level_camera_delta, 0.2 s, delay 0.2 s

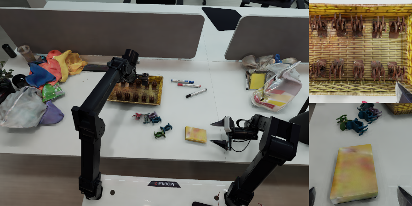R 296 828 384, -92 34 20, 22 2 98, 87. L -100 723 617, 6 88 47, 99 -1 -11, 87. Camera 896, 1 83 56, 100 -1 0

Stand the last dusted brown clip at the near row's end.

R513459492500498500501 L498498499500500501501
